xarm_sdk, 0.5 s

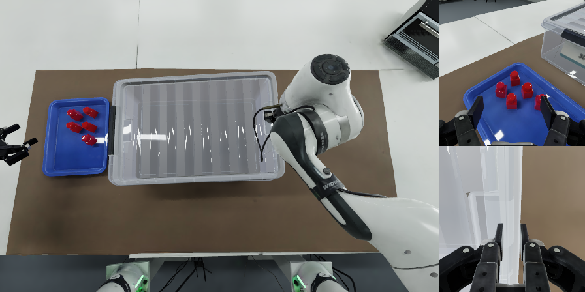R 628 -201 195, 0 0 -100, 4 -100 0, 21. L 596 667 183, 70 -51 -50, -59 -81 0, 80. Camera 427 10 879, 17 -1 -99, -1 -100 1
right.set_servo_cartesian([627.9, -201.2, 195.5, 179.8, 0.1, 2.3])
right.set_gripper_position(198)
left.set_servo_cartesian([596.4, 666.7, 182.5, 179.7, -60.0, -35.9])
left.set_gripper_position(772)

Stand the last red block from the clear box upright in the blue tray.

right.set_servo_cartesian([627.8, -200.0, 208.3, 179.9, 0.0, 2.0])
right.set_gripper_position(478)
left.set_servo_cartesian([596.7, 667.0, 182.5, 179.8, -60.0, -35.9])
left.set_gripper_position(773)
